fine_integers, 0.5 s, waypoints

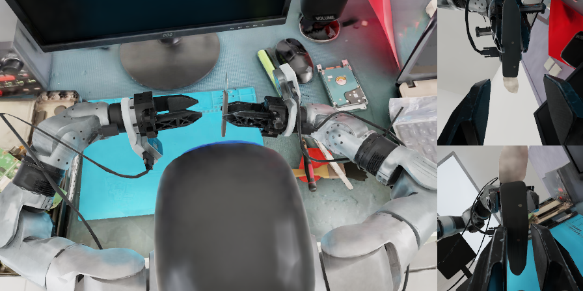R 274 -19 152, 8 97 21, 85 4 -53, 18. L 278 37 168, 9 -100 -3, 88 10 -47, 42. Camera -27 22 682, 42 -4 -91, -8 -100 0
27370,-1888,15221,-12735,-6301,-9050,1756,27809,3674,16755,8650,16147,-14767,4249

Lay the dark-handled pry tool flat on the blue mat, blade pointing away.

27128,-1736,15199,-12707,-6382,-8981,0,27853,3521,17491,8733,15834,-14851,4193
